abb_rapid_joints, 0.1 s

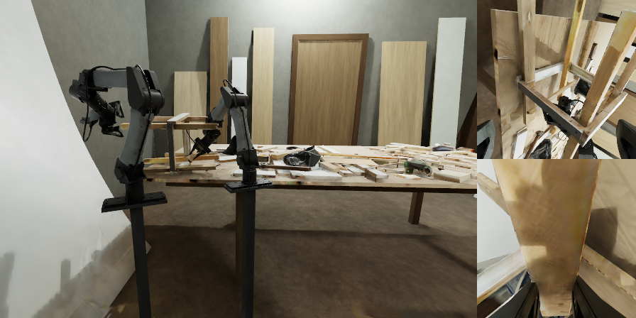R joints 7 110 74 -50 -48 21, 343 -65 91, -3 75 -66, -23 -65 -72, 29. L joints 39 65 68 -73 50 -42, 246 262 265, 65 -47 -60, 64 -10 76, 98. Camera -889 233 333, 89 -41 -20, -42 -91 1
T_ROB_R: MoveAbsJ [6.6,110.2,74.4,-49.8,-48.4,20.9], vmax, fine, tool0;
T_ROB_R: g_MoveTo 29.0;
T_ROB_L: MoveAbsJ [39.0,65.2,68.1,-73.5,50.5,-41.7], vmax, fine, tool0;
T_ROB_L: g_MoveTo 98.1;

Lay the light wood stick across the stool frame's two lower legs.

T_ROB_R: MoveAbsJ [8.1,111.6,75.7,-48.0,-48.0,23.2], vmax, fine, tool0;
T_ROB_R: g_MoveTo 0.0;
T_ROB_L: g_MoveTo 98.2;
